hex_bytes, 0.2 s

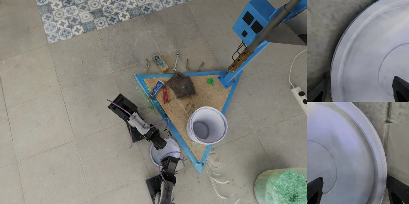R 105 1280 -55, 11 93 34, 38 28 -88, 73. L 50 1278 83, 36 92 -13, 39 -28 -88, 72. Camera 1262, 0 96 27, 100 0 0

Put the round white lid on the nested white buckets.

8277A77D98658137F732C82486A7DB7A7810803334
